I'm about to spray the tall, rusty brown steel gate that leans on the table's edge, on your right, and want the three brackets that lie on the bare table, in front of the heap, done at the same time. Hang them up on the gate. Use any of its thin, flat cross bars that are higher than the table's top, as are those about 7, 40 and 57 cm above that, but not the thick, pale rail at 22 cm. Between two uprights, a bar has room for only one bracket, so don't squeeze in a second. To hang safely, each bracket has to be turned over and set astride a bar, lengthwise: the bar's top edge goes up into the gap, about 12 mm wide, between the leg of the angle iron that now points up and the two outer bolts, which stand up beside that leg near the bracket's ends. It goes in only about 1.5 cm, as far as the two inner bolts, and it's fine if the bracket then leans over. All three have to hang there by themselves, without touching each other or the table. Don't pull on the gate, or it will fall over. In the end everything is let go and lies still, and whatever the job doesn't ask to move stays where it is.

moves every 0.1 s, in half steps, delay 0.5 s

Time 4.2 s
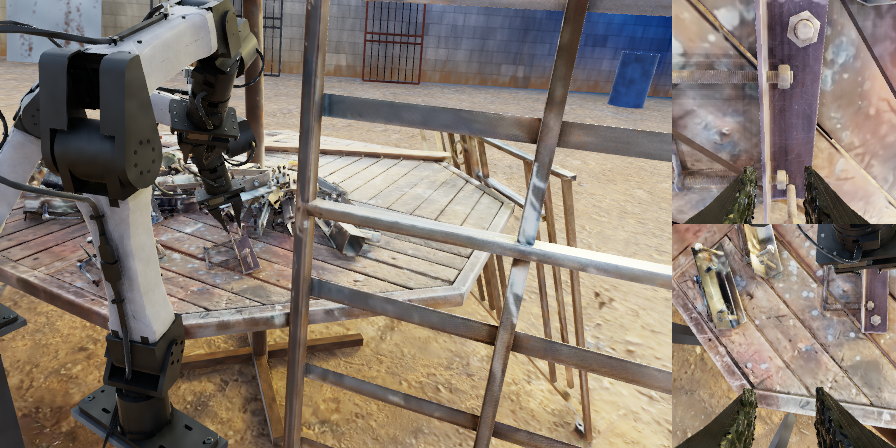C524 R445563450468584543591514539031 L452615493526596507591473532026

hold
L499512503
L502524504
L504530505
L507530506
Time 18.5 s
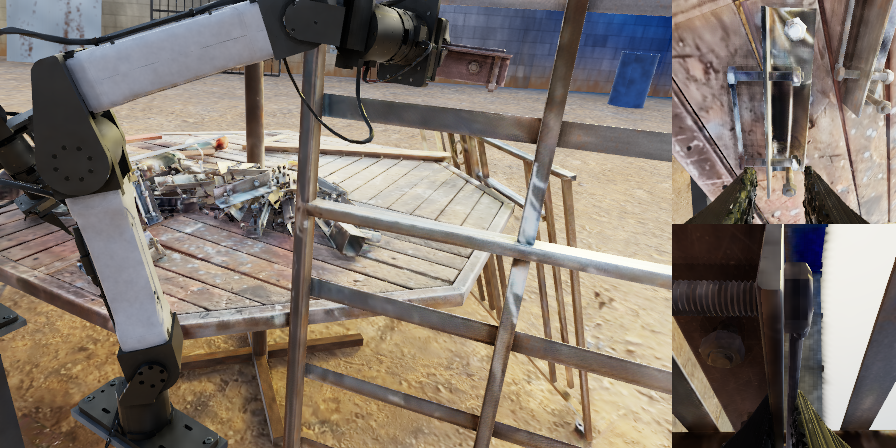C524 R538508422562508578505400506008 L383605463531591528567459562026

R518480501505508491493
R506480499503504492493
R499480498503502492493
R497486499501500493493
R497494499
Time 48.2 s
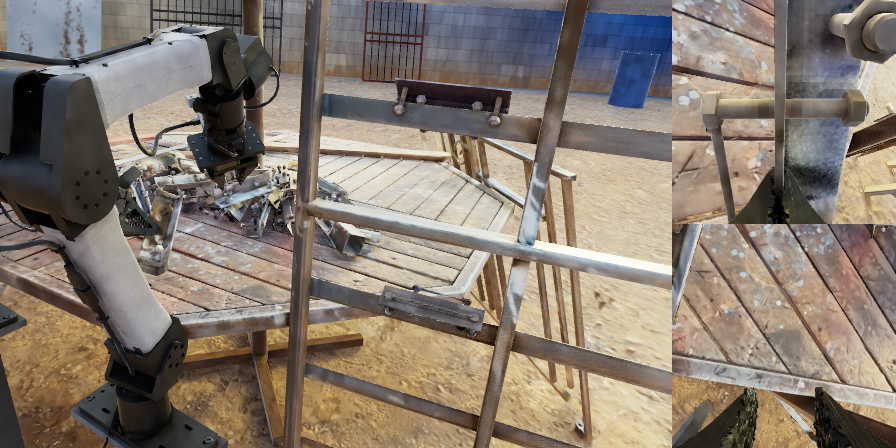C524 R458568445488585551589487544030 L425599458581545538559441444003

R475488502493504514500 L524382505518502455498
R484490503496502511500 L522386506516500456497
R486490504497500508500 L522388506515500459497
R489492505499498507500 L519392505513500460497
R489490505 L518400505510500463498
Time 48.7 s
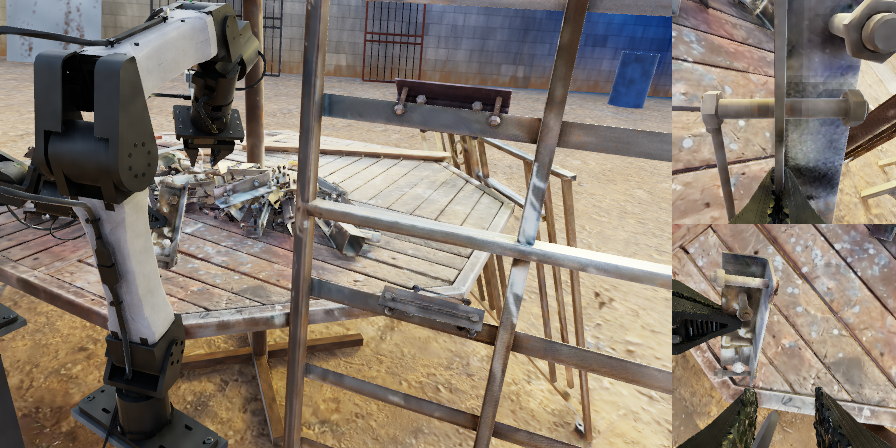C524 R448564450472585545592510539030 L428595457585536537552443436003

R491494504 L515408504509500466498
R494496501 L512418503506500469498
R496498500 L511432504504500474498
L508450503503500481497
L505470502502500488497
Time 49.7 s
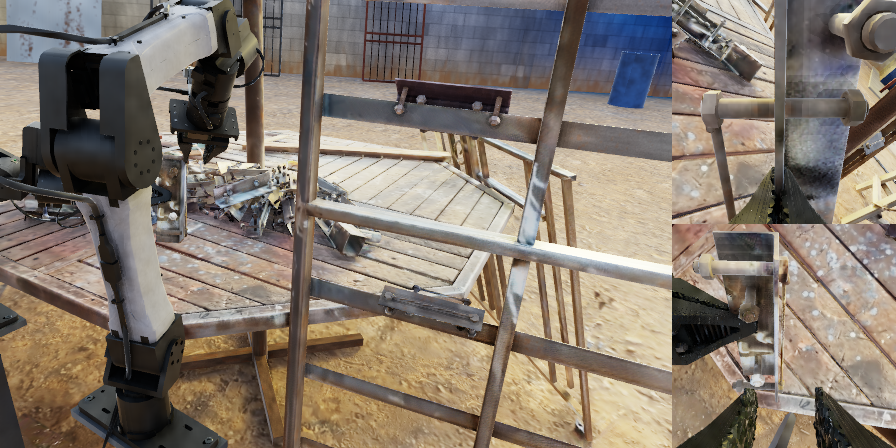C524 R445563450468584543591515539030 L432581457591517538540440431003

L500506500
L499506498
L501506497
L499506498
L500506500
L500506500
L499504498
L499504498
L500504500
R490518507 L500504500
R479536511 L500504500
R476554519501500502500 L500504500
R480556524 L500504500
R492530523510504498500 L500504500
R496518526514504496500 L500504500
R500516524514506496500 L500504500
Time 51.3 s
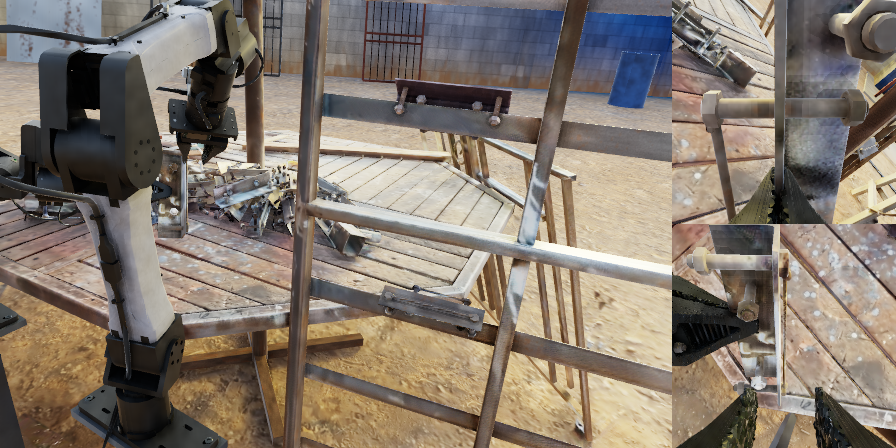C524 R442566450466585540590517540030 L432580457591516538540439431003

R498520520511506495500 L500504500
R501516517509506496500 L500504500
R503512516511504495500 L500504500
R505510515508504494500 L500504500
R503514512508504494500 L500504500
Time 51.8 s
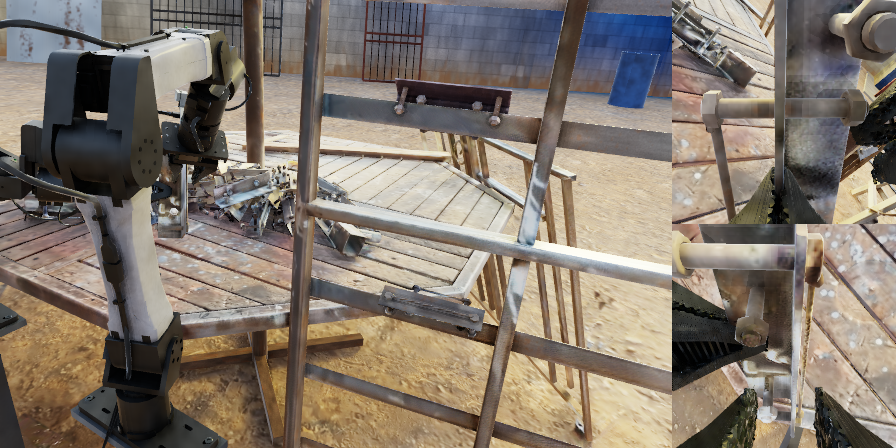C524 R439575454464585539589519541030 L432580457591516538540439431003

R503514512507504495500 L500504500
R503518512507504495500
R504516514507504495500
R505512511507504495500
R508508508505506496500
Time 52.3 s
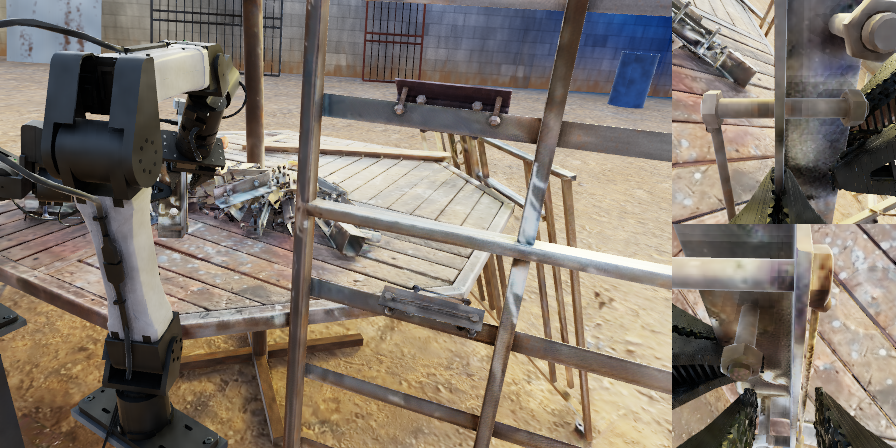C524 R437577456464584541589518541030 L432580457591516538540439431003

R509506507505506496500
R511508504504504494500
R510508502504504494500
R510508502504504494500
R507504501503502497500
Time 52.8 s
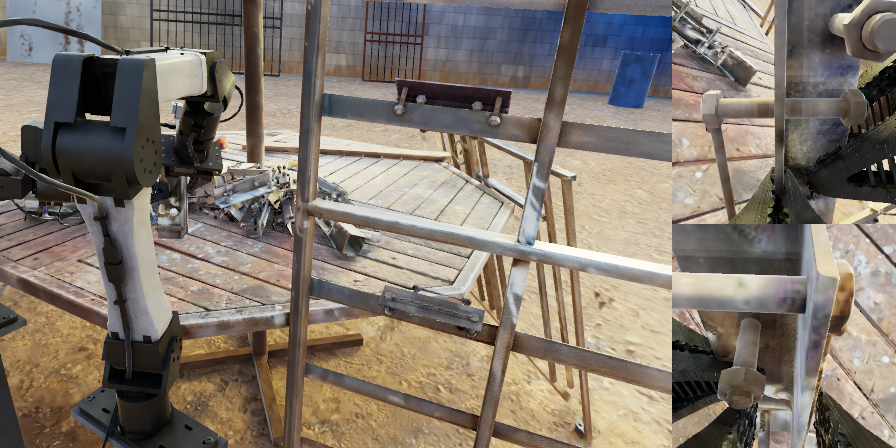C524 R436579457464584542589518541030 L432581457591517538540440431003

R505496502
R503492501
R502494499
hold
hold
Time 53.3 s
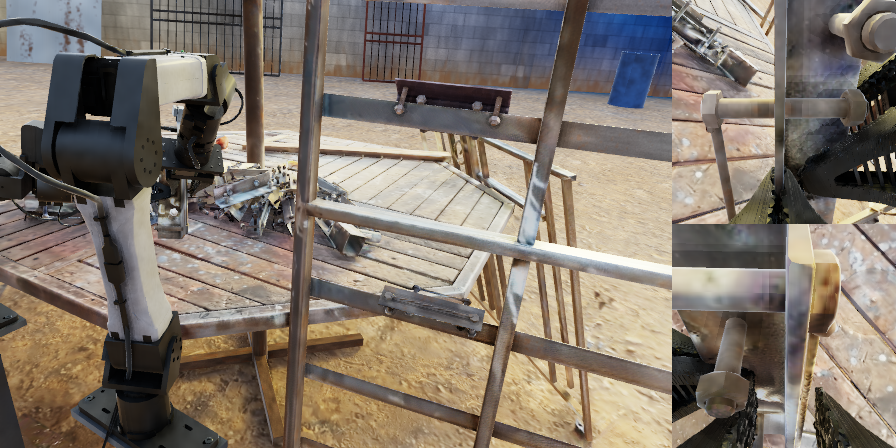C524 R437581457466584542590517540030 L432581457591517538540440431003

hold
hold
R504502500
R508502503
R505504502500500500470
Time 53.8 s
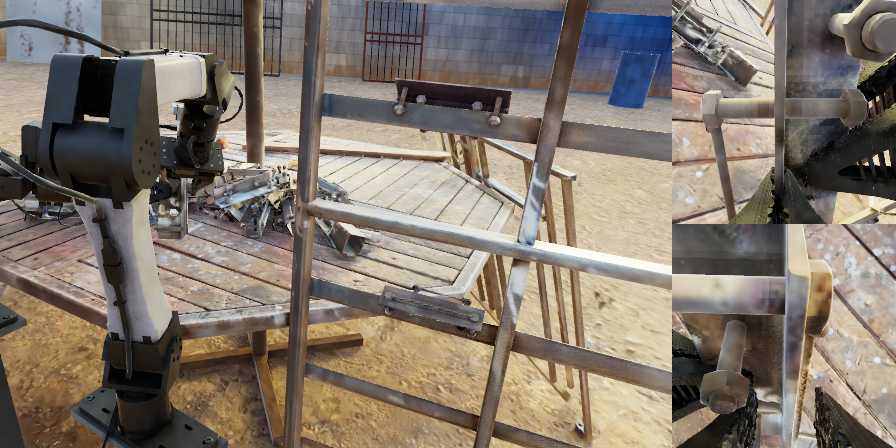C524 R437579457467584543590515540030 L432581457591517538540440431003

R503504501500500500470
R503502501500500500488
R500502500499498503492
R498502501499498503492
R497502499499498503492
L500500500500498500524
L500500500500498500524
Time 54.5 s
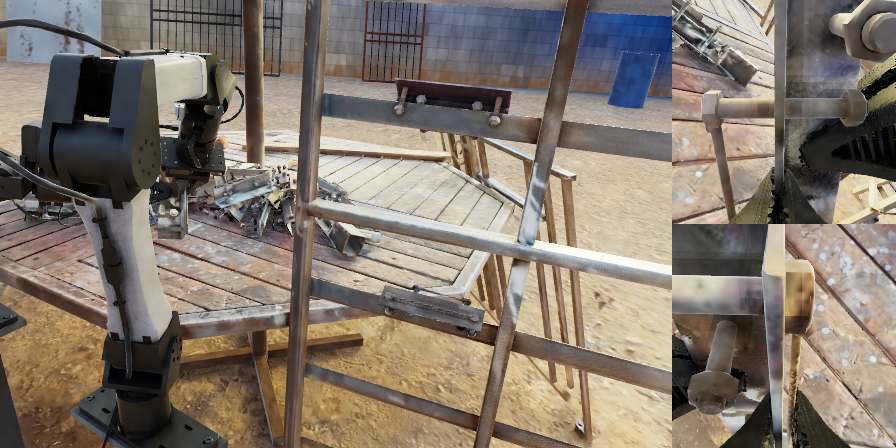C524 R438580458468584544591514539009 L432581457591517538540440431003

L498504501501500502516
R498492505 L494530501498500510500
R498492505 L495532498498500510500
R498492505 L495532498498500510500
R498492505 L476528489498500510500
R498492505 L455524482498500510500
R523492488506500493492 L429520472498500510500
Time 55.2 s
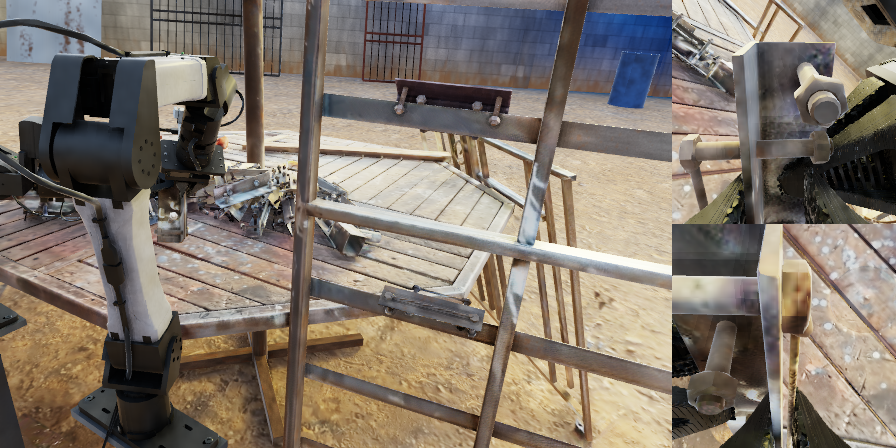C524 R438581457468585542591515539009 L432577458591512539538438431026

R550494470509502485492 L418522466498500512500
R593496438513504470492 L425528467497500514500
R621498406517502458492 L435546476496498521500
R633496388517500449492 L456570489496494530500
R635500383516496445492 L467578495496494532500
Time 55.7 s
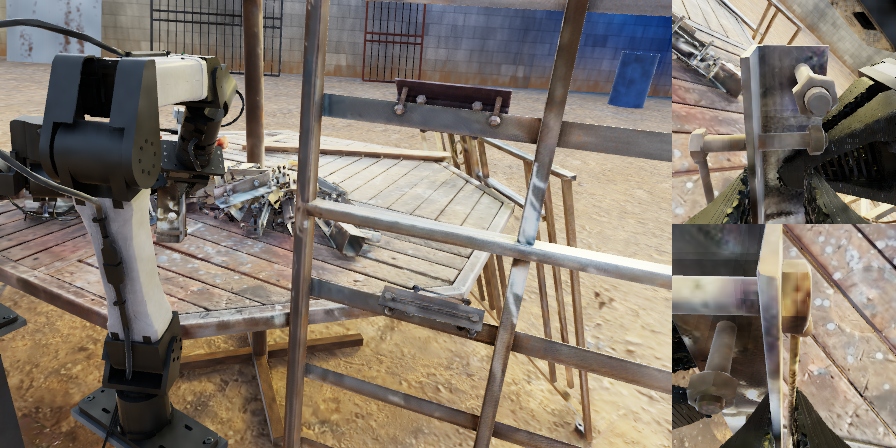C524 R438581456466584542590516540009 L427575456591510539537438431026

R632508386513492444492 L480570500497494529500
R628512388511490445492 L487560506498494525500
R625512391511486445492 L495554504499496522500
R617508397512482447492 L497546503499498518500
R612506406514478446492 L497542503498498516500
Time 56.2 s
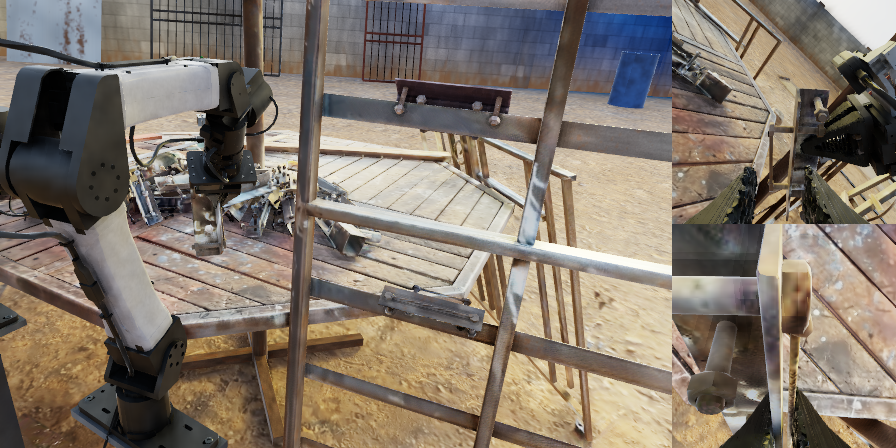C524 R461580442486584553594494534009 L415569449593505537531436430026

R612502417516476445492 L497540503498498516500
R622500430517476443492 L497536503499498513500
R634498442518476442492 L499528503500498511500
R647500452518476440492 L499518503501498506500
R650498455519478437492 L501508502
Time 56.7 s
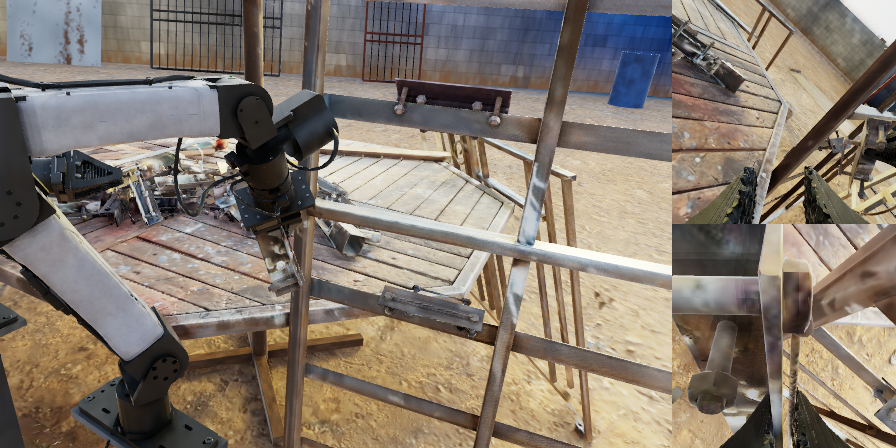C524 R494582415518580557589462526009 L414573449592510538536438430026

R658492462520482435492
R664484466521486432492
R671474472521488432492
R677466476522490430492
R683454475520490426492
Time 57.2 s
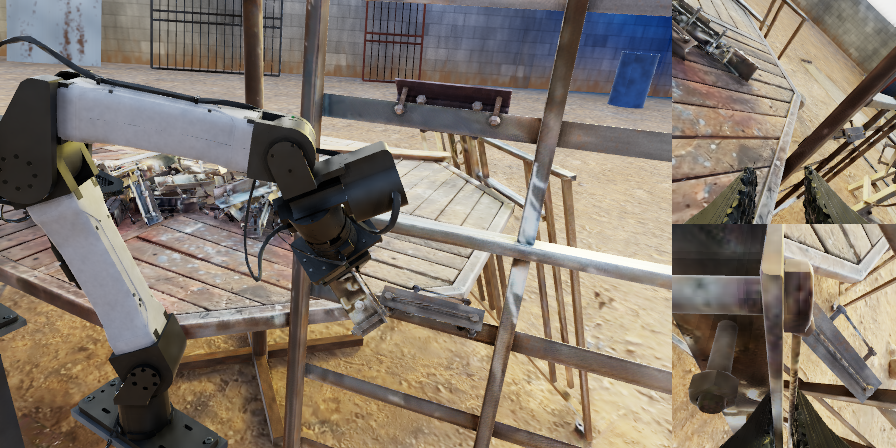C524 R519586399534569563576440524009 L413577450591515539540440431026

R688444476519492424492 L501496497
R687440474519494424492 L501496497
R684438473520496426492 L499496498
R680436472520496426492 L500496500
R677434471520498426492 L500494500
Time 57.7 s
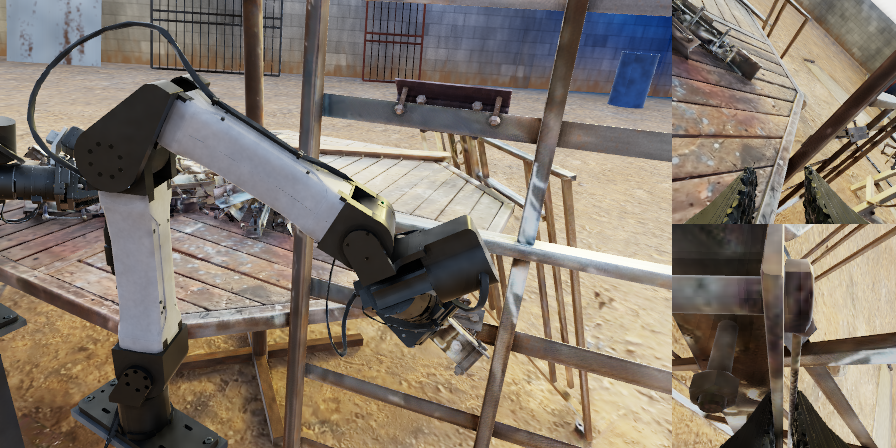C524 R550593391550550571556419518009 L413577450591516539540440431026

R663430484516498432492 L500494500
R648426499514500437492 L500494500
R612422528509500450492 L500494500
R584424549506500463492 L500494500
R553432562503500472492 L500494500
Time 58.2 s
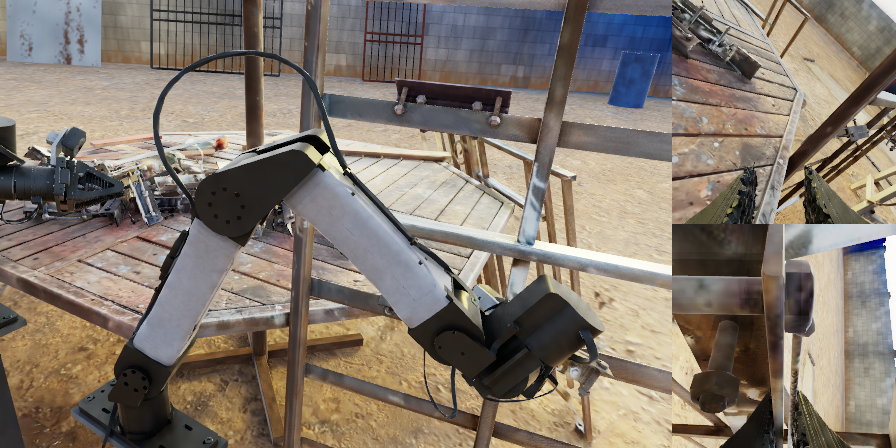C524 R586597384562524575527404507009 L413577450591516539540440431026

R541442561502502480492 L500494500
R527454538502506484492 L500494500
R525464513503510486492 L500494500
R523466497503512486492 L500496500
R523466497501512487492 L500496500
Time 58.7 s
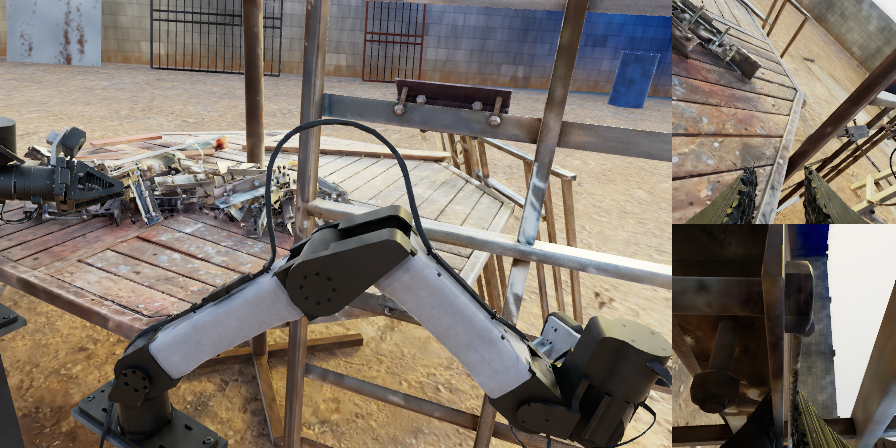C524 R608594387563506577507400502009 L413577450591516539540440431026

R520460496500512485492
R520456496502512484492
R517458495500510485492
R512466497501508487492
R507476501500504489492
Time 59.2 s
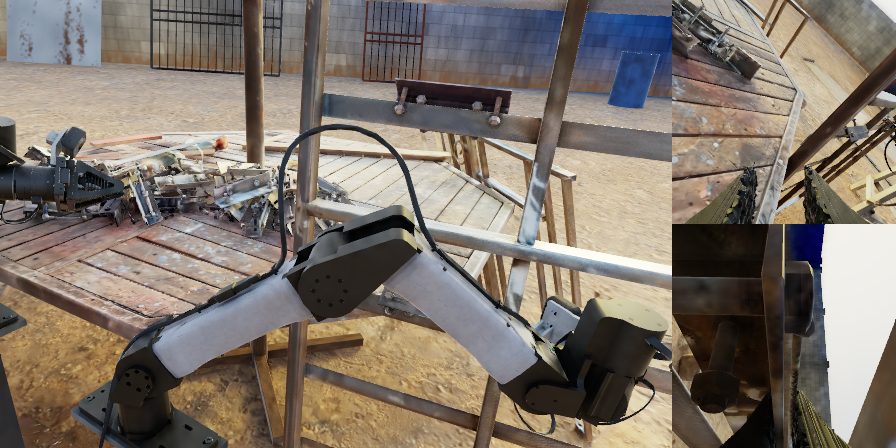C524 R608594391561505579507400501009 L413577450591515539540440431026

R502488504499502494492
R500492504
R499496507
R498498505
R498498505
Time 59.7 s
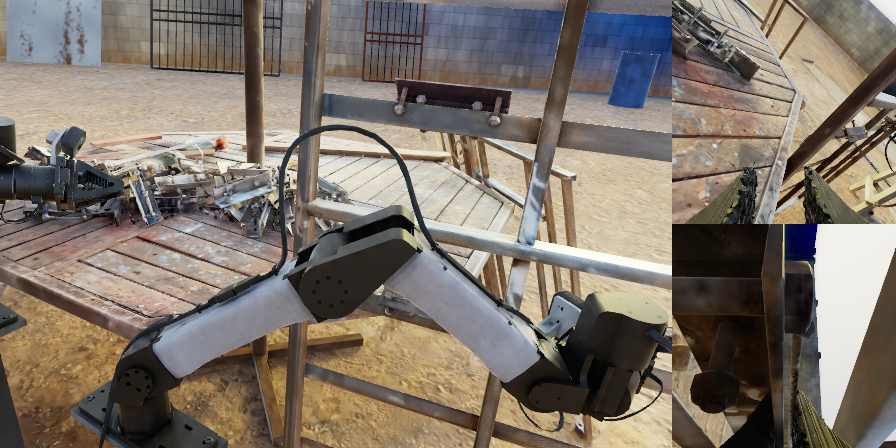C524 R611590389565502576501400501009 L413577450591515539540440431026

hold
hold
hold
hold
R503508507
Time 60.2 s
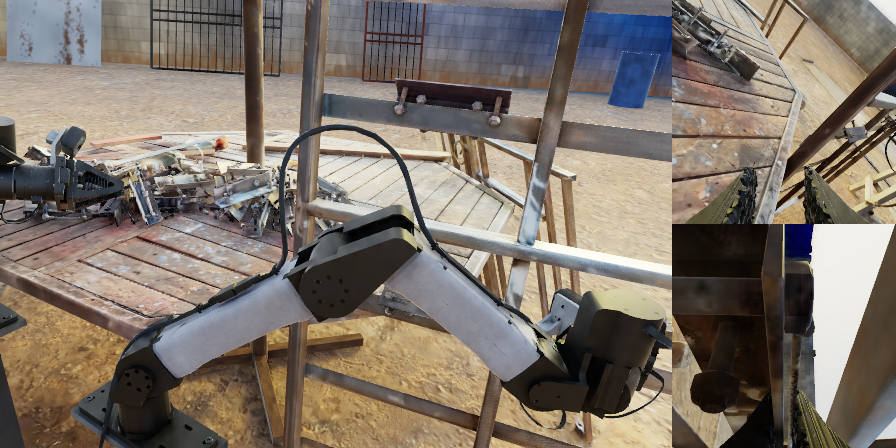C524 R611589390566501575500400501009 L413577450591515539540440431026

R506516515
R511530526
R514544533498498501492
R515554529
R512560519
R509550505
R507536497
R507520495496502495492
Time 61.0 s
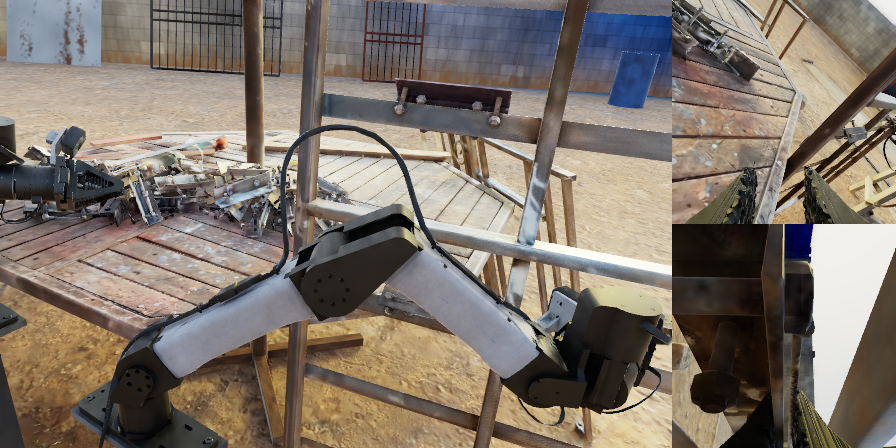C524 R612590393565500576499400501009 L413577450591515539540440431026

R507512495498502494492
R505512496
R505512496
R505516496
R505516496
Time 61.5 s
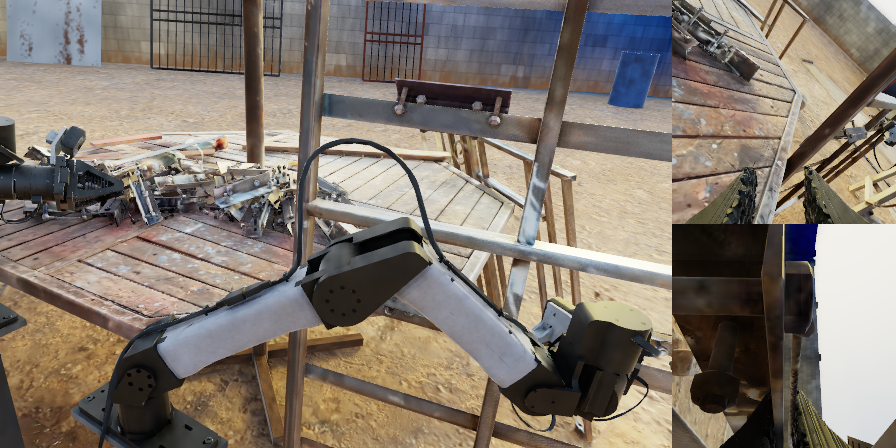C524 R612597396564502577502400501009 L413577450591515539540440431026

R503516497
R503512497
R501504497
hold
R501496497
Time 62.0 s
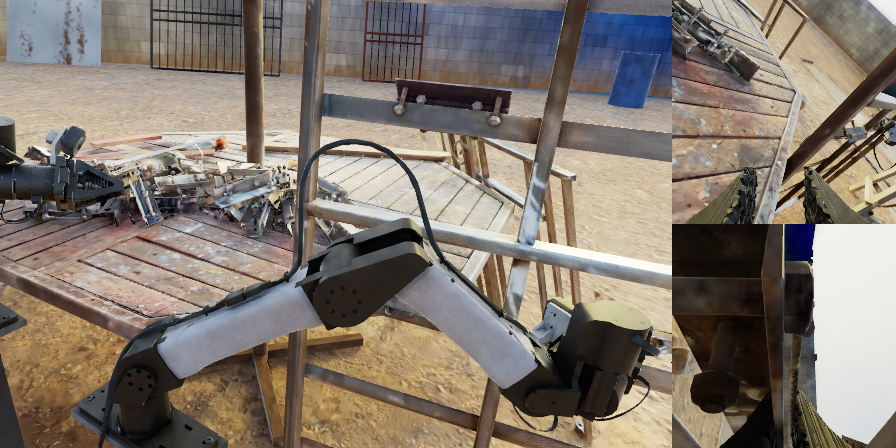C524 R613598396565501576500400501009 L413577450591515539540440431026

R499496498
R501496497
hold
hold
hold
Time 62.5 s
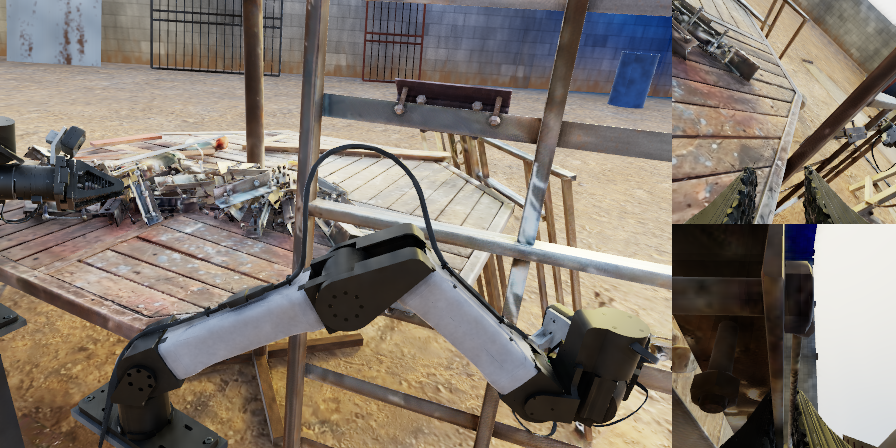C524 R613599396565502576500400502009 L413577450591515539540440431026

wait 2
R499506498
R499512498
R499520498
R497528499
R497532499
R497532499
R498530501
R497528499
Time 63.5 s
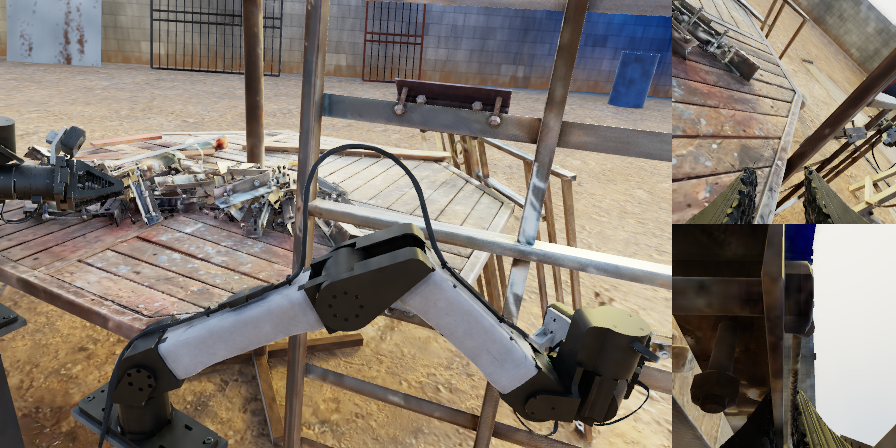C524 R613599396565501576499400502009 L413577450591515539540440431026

R497528499
R497526497
R497518497
R497512497
R497508497
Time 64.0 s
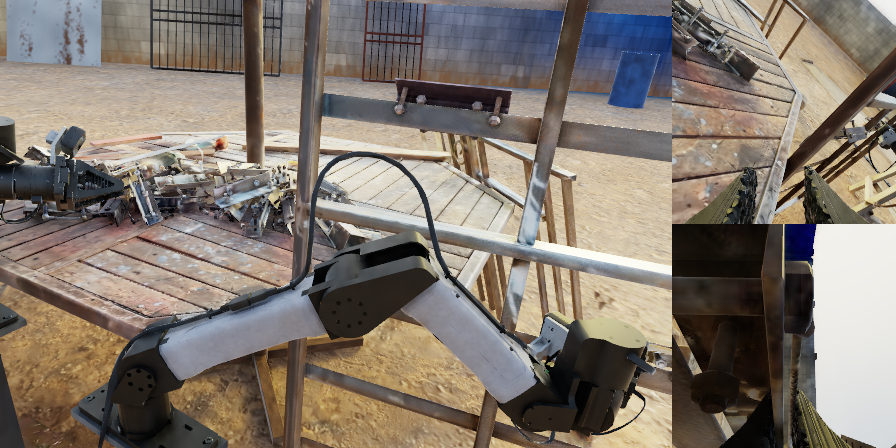C524 R613603396565501576500400502009 L413577450591515539540440431026

R497506497
R497508497
R497508497
R497510497
R497512497
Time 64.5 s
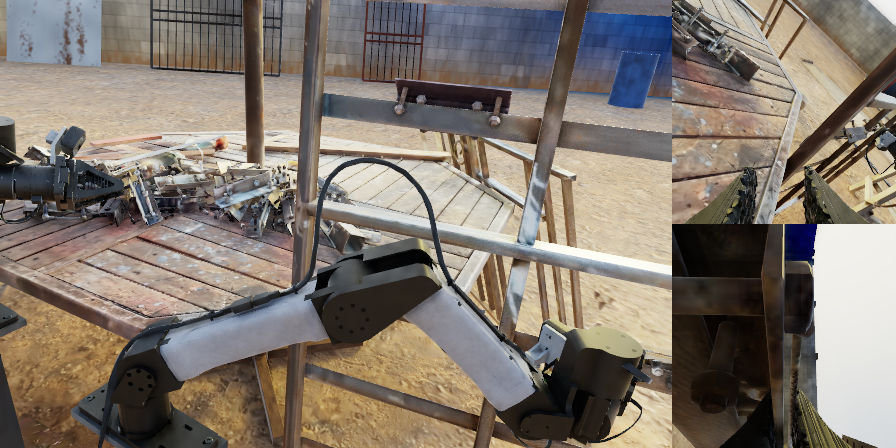C524 R613606396565501576500400502009 L413577450591515539540440431026

R497512497
R497512497
R497510499
R498510501
R496508502
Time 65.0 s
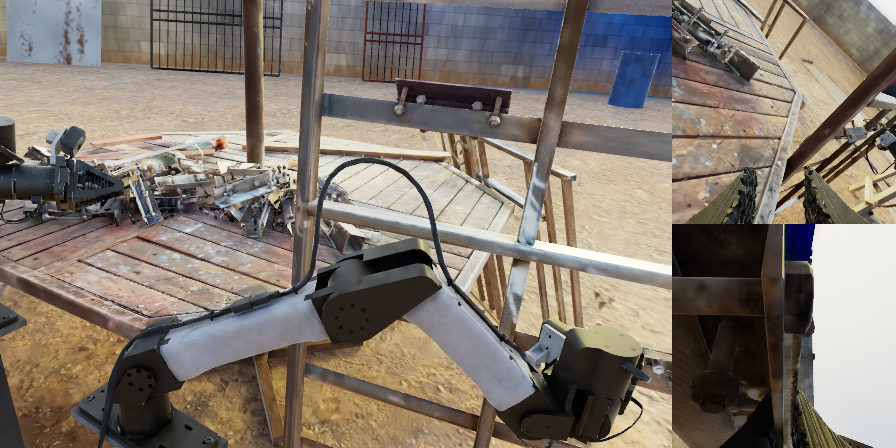C524 R613605396565501576498400502009 L413577450591515539540440431026

R497508503
R499506503
R499504503
R499504503
R499504503
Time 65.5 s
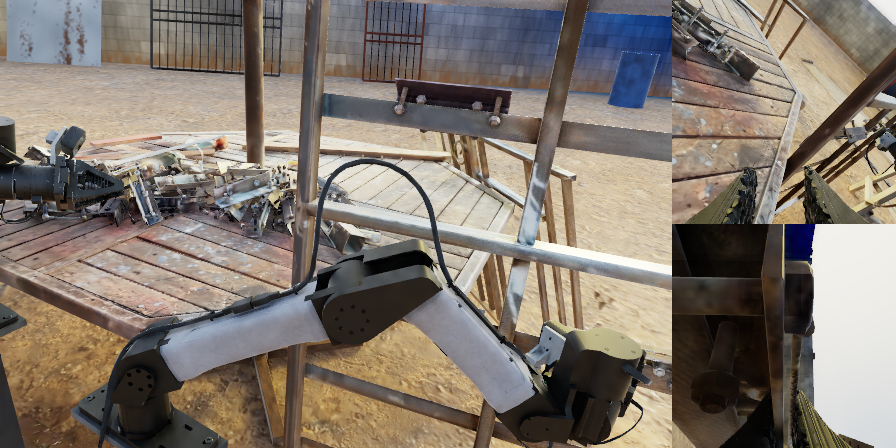C524 R613606396565501576499400502009 L413577450591515539540440431026

R499504503
R498504501
R498504501
R498504501
R499504503
R499504503
R498504501
hold
R498504501501502502522
R498504501501502502522
R501504502499502503517
R502504499
R502504499
R502504499
R491504480
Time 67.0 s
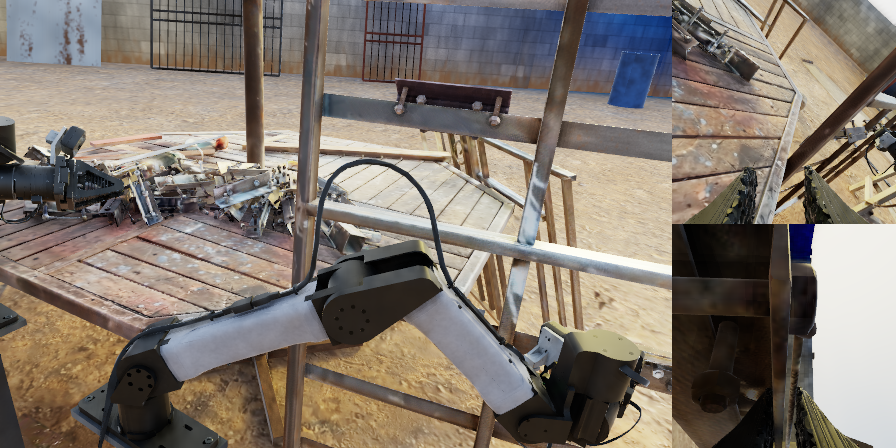C524 R613606396565500576497400502029 L413577450591515539540440431026

R481504460
R469496437
R462482416
R462476418499498492500
R464468433499496487500
R472464460499494487500
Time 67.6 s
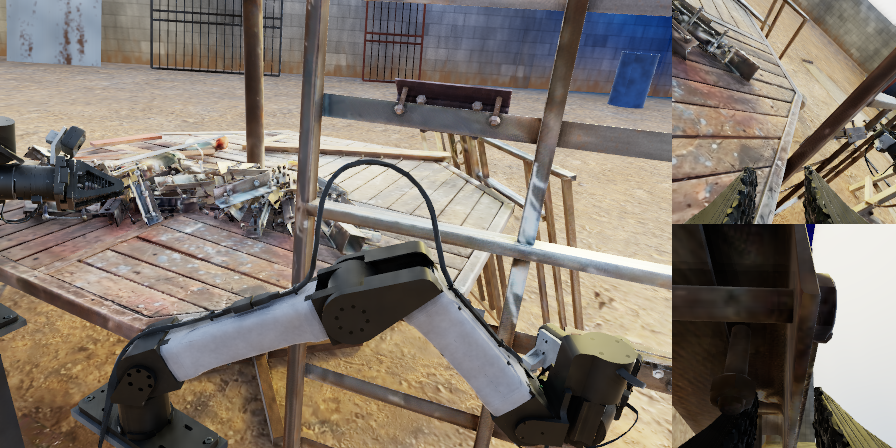C524 R611609395565502576501400502030 L413577450591515539540440431026

R476464480497492488500
R484464494498492490500
R488466498498494490500
R492470497498496490500
R494474496499496492500
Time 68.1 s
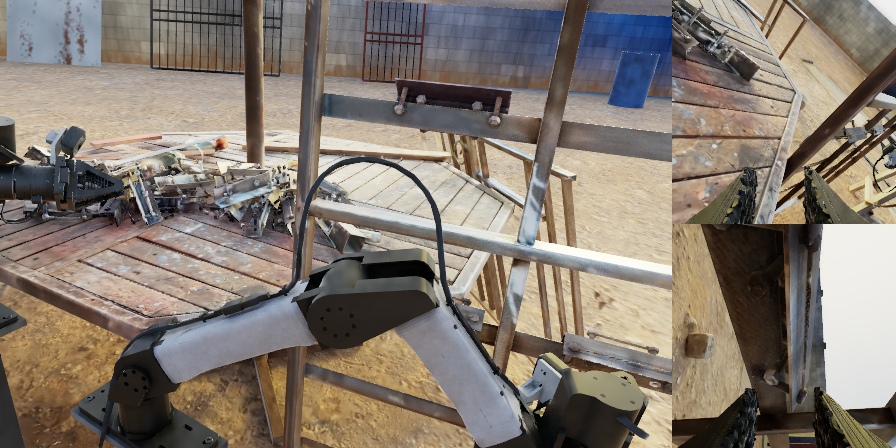C524 R605611379568504573504400501030 L413577450591515539540440431026

R496474495499496492500
R496474495499498492500
R498474494499498492500
R498478496
R500488500
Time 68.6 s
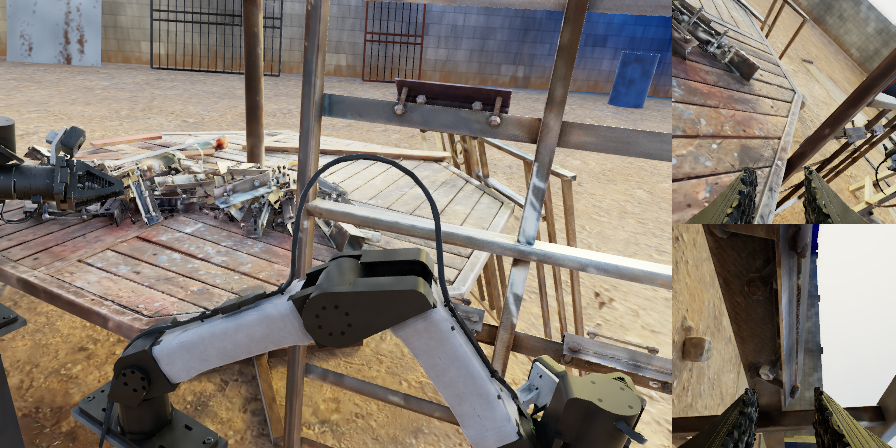C524 R604610379566503575503400501030 L413577450591515539540440431026

hold
hold
hold
hold
hold
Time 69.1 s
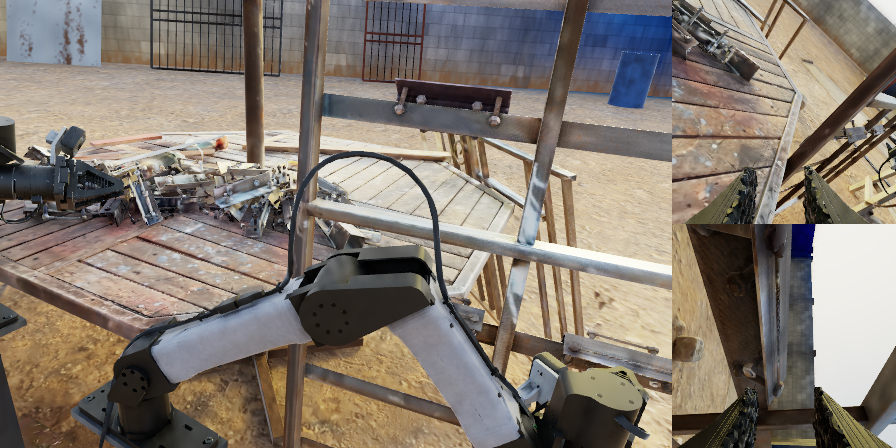C524 R603606378565501576498400502030 L413577450591515539540440431026

hold
hold
hold
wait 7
R502504499
R499504498
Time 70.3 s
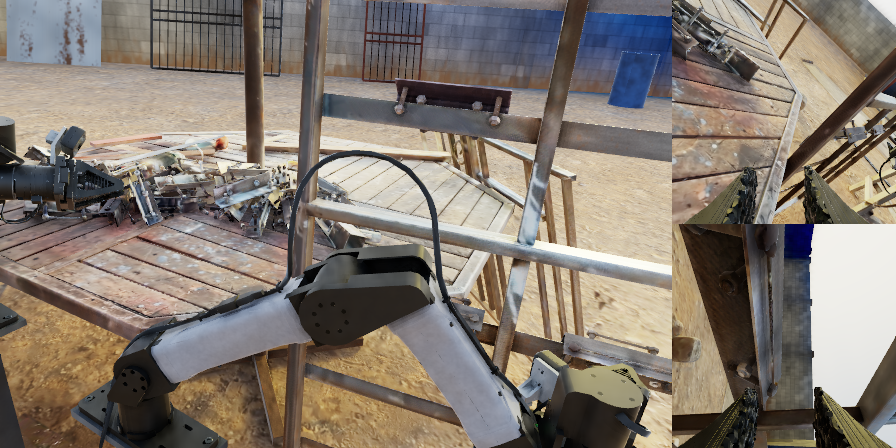C524 R603606378565500576498400502030 L413577450591515539540440431026

done
